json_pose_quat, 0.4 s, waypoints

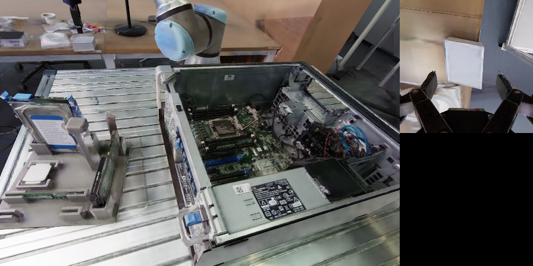R 488 -433 13, 0 0 -100, -12 99 0, 88. Camera 267 689 418, -28 -63 -72, -95 28 12
{"arm": {"position": [0.488, -0.433, 0.013], "rotation": [0.001, 0.061, -0.998, -0.001], "gripper": 0.088}}

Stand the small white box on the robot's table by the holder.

{"arm": {"position": [0.488, -0.434, -0.047], "rotation": [0.001, 0.060, -0.998, -0.001]}}
